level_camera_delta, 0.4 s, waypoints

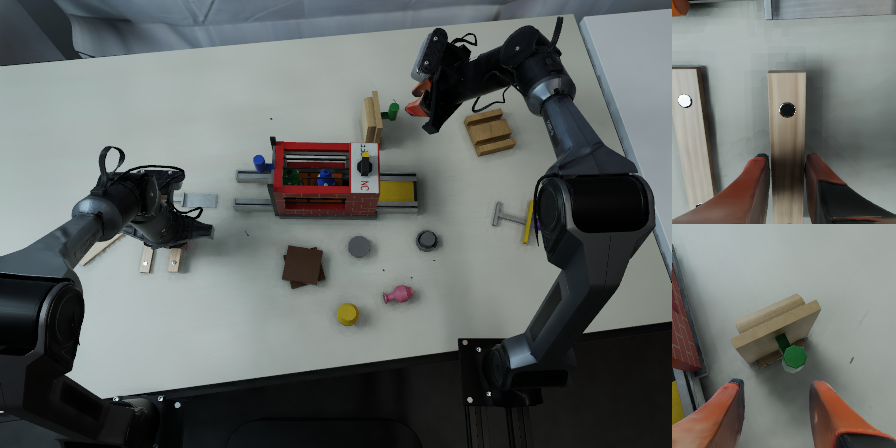R 156 710 477, -53 82 23, 39 -1 92, 31. L -269 839 258, 1 100 -1, 100 -1 -5, 17. Camera 869, 2 94 33, 100 -2 0

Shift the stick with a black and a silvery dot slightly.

R500500499499501499501 L500507500500499500484
